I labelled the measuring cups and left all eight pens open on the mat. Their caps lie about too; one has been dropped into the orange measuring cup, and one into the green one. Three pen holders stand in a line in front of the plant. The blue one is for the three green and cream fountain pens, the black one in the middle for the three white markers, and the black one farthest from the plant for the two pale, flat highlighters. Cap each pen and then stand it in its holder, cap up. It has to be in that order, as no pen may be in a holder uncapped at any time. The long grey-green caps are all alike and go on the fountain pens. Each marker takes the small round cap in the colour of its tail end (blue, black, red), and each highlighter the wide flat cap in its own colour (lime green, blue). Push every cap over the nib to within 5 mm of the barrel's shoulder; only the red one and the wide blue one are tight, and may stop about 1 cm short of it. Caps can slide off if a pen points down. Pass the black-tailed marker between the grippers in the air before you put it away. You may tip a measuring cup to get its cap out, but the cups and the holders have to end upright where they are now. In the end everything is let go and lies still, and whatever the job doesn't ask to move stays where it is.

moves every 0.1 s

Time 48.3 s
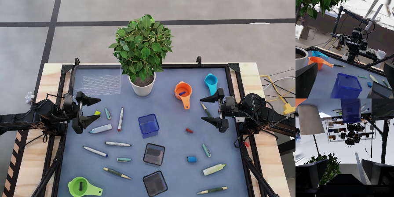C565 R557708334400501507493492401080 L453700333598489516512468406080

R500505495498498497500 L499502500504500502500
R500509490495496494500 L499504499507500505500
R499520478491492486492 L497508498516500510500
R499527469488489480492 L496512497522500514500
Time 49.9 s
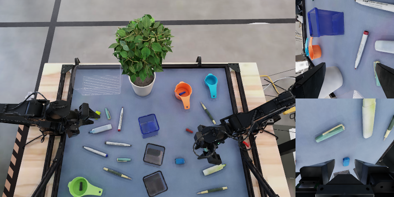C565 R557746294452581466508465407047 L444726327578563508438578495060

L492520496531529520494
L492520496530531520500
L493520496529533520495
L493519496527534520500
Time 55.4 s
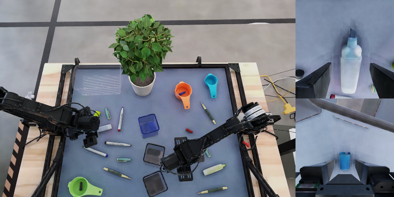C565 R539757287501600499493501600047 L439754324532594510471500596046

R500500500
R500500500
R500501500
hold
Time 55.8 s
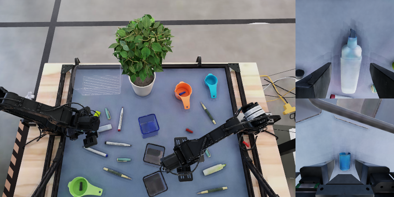C565 R539757287501600499493501600047 L439754324532594510471500596046

hold
R501500500 L500501501
R502500501 L500503501
R502500501 L501503501
R502499501 L501503500
R501499500500500500460 L501502500501499500460
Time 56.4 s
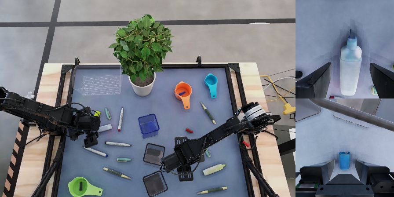C565 R539757288501600500493501600040 L440755324532594510471500596040

R501499500500500500460 L501502500501500500460
R501499500500500500468 L500502500500500500467
R500499500500500500477 L500501501500500500477
R500499500500500500477 L500500500500500500477
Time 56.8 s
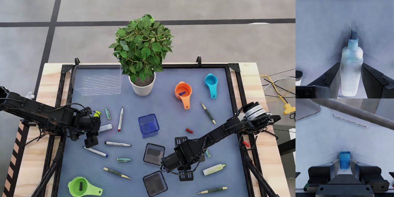C565 R539757288501600500493500600025 L440755324533594511470500595024

R500499500500500500477 L499501500500500500477
L498501500
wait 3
R500496500 L500497500
R500491500 L500492500
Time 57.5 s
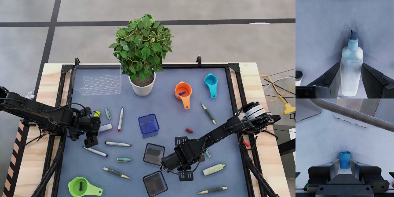C565 R539756288501600499493501600025 L440755324532594511470499595024

R497483499499506503490 L504483497499496497490
R494477498498511506490 L507478493498492494490
R488471497495519510490 L515472487495485488490
R484467496493525513490 L518471484493480484490
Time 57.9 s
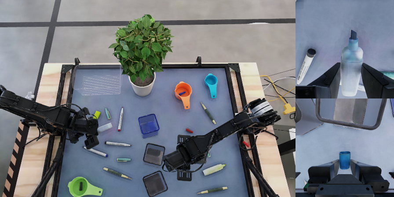C565 R536746287491599496512505599025 L443746321540591512458507590024

R481467495490532516490 L521473480489476481490
R479469494487535518490 L523475478486474478490
R478470494483536518490 L525476476482474477490
R478469495481536517490 L525476476480475477490
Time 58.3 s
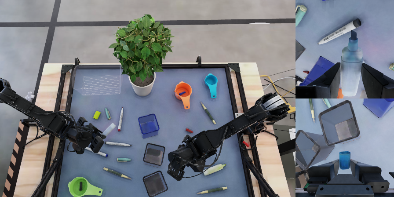C565 R528735284466594490548526584025 L451738313558580513437534570024

R478469495478535516490 L525475477477476478490
R478469495476534516490 L524476477475477478490
R478469495473532515490 L524475476472478478490
R478469494471531515490 L523475476470479479490
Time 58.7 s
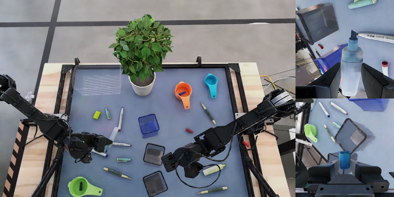C565 R518721281437576484570564533025 L462728302578561511438575525024

R478469494468529514490 L523475476467481479490
R479470495466527514490 L523476476466483480490
R479469496463525513490 L523476476464485481490
R480469495462524513490 L523475476462486481490
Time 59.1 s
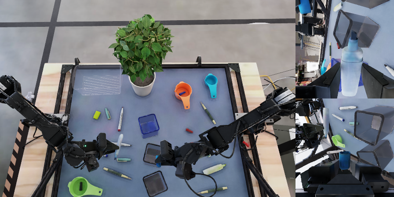C565 R509708279417553481556578472025 L472719293591542506461588472024

R480469495460521512490 L523475476460488482490
R479469495459519513490 L523474476459489482490
R479469495458516512490 L523475476458491484490
R480470495457514512490 L522475477456492484490
